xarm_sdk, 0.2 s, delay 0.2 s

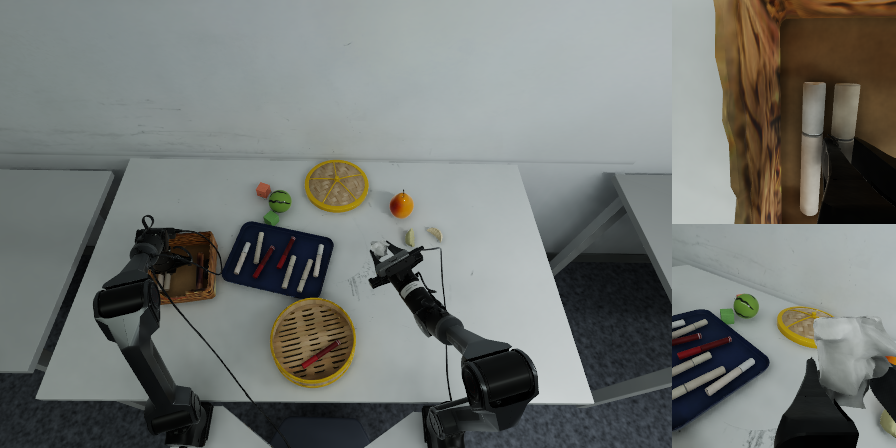R 376 -155 181, 87 44 -24, 48 -86 16, 43. L 386 445 24, 10 19 -98, 15 -97 -18, 14. Camera -103 -31 1045, 54 -1 -84, 1 -100 2
right.set_servo_cartesian([375.8, -155.4, 181.1, 146.2, -73.5, 61.6])
right.set_gripper_position(369)
left.set_servo_cartesian([385.7, 445.4, 24.1, -169.8, -7.4, 7.3])
left.set_gripper_position(120)

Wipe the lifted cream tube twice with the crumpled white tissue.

right.set_servo_cartesian([375.9, -155.3, 181.1, 146.3, -73.6, 61.5])
right.set_gripper_position(324)
left.set_gripper_position(248)
